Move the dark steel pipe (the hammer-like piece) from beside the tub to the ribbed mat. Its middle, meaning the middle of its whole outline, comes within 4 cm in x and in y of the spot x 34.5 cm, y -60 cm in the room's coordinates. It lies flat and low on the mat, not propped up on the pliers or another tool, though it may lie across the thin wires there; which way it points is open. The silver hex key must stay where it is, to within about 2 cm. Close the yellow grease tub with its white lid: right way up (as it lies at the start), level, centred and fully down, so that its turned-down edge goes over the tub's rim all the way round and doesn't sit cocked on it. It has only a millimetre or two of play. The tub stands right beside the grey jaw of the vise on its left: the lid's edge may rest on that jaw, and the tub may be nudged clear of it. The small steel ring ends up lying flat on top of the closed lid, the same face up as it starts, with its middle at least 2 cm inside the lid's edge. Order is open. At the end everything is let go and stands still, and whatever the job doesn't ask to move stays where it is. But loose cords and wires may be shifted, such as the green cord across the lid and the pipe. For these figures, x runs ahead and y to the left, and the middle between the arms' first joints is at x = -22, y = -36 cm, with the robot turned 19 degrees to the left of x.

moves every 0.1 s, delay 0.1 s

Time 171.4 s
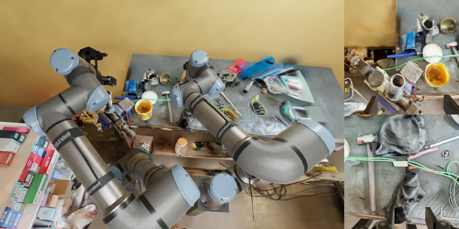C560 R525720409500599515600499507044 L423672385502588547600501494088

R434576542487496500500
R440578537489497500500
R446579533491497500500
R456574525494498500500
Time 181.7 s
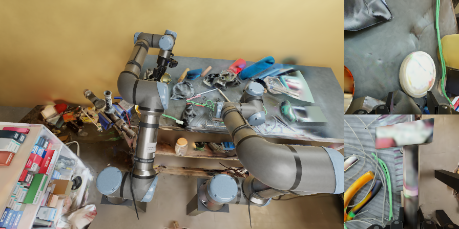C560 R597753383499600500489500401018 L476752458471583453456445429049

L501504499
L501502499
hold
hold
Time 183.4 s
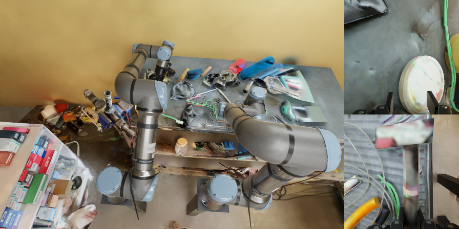C560 R607767387499600500491500400018 L472766450470582452456443431049

R505524502 L491512493
R503517500 L493508496
R502511500 L495504498
R501507500 L496501500
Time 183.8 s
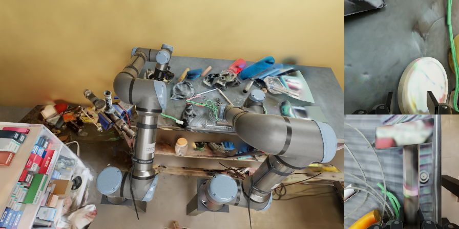C560 R609773388499600500491500400018 L470769448470582452456443431049

R501504500 L497499501
R501502500 L497499501
L498498501
L499499501
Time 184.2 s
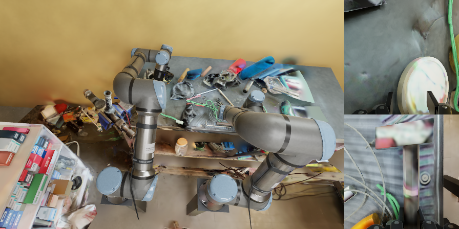C560 R609774388499600500491500400018 L470770448470583452456444430049

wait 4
L500501500
L500502499
L500502498
L499503498
L499504497
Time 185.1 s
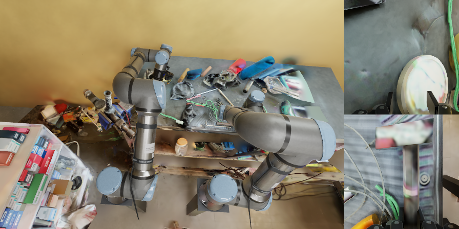C560 R609774388499600500491500400018 L469769448471583452456444430049

L499503498
L499503498
L499503498
L499502499
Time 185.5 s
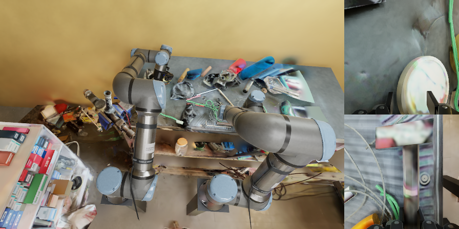C560 R609774388499600500491500400018 L469770448470583452456444430049

L498503498
L498503498
L500500500
hold
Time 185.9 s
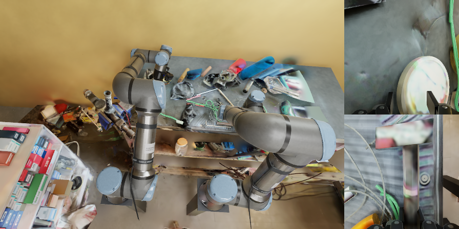C560 R609774388499600500491500400018 L469771447471583452456444430049

L500499500
hold
L499500498
L498501496
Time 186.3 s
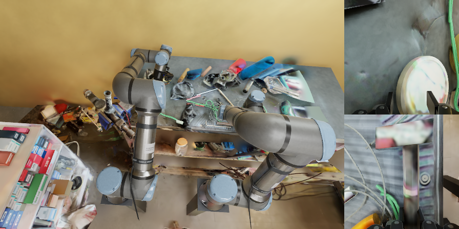C560 R609774388499600500491500400018 L469770447470583452456444430049

L498501496
L498501497
L498500498
hold
hold
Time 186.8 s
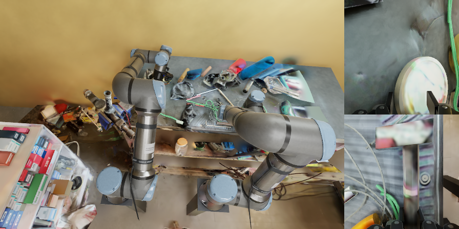C560 R609774388499600500491500400018 L469770447470583452456444430049

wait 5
L500501500
L500501499
L499501498
L499501497
L499501498
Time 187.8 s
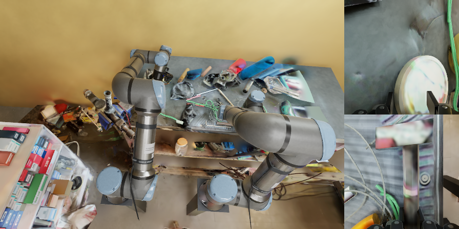C560 R609774388499600500491500400018 L468771446470583452456444430049

L499501498
hold
hold
hold
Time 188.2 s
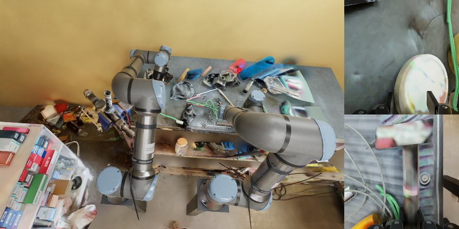C560 R609774388499600500491500400018 L468771446470583452456444430049

hold
R500500499500500500521 L499499499
R500500499500500500521 L499497498
R500499500500500500521 L498494497
R500499500500500500521 L498492496
